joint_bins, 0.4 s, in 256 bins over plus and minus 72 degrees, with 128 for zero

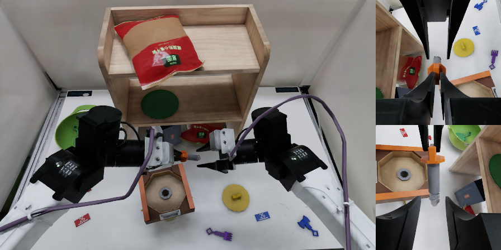R joints 24 79 71 -26 -58 -48, 275 -34 275, 5 95 -30, 95 5 30, 35. L joints -31 74 77 -29 47 40, 257 25 325, 16 -94 -31, -94 -5 -33, 7. Camera 0 11 831, 56 -2 -83, -1 -100 2

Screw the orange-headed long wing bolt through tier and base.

124 105 121 115 165 163 103 118 132 144 97 97 112 0
